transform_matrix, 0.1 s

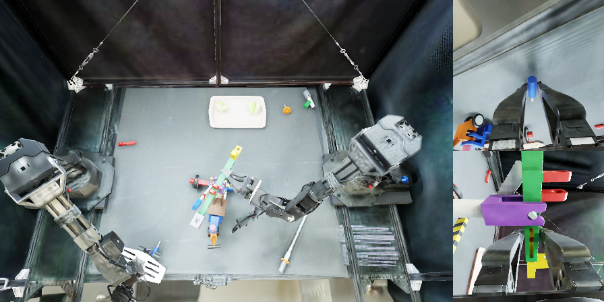R -31 -18 186, 51 86 1, -5 2 100, 18. L -240 207 30, 25 -8 -96, 41 91 2, 12. Camera -319 -5 974, 41 -2 -91, -2 -100 2
right matrix: -0.857 -0.053 0.513 -0.031 0.513 0.022 0.858 -0.018 -0.057 0.998 0.008 0.186; gripper: 0.018
left matrix: -0.879 0.405 0.250 -0.240 0.397 0.914 -0.085 0.207 -0.263 0.025 -0.964 0.030; gripper: 0.012

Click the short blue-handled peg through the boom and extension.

right gripper: 0.000
left matrix: -0.880 0.413 0.236 -0.245 0.401 0.911 -0.098 0.206 -0.256 0.008 -0.967 0.034; gripper: 0.000
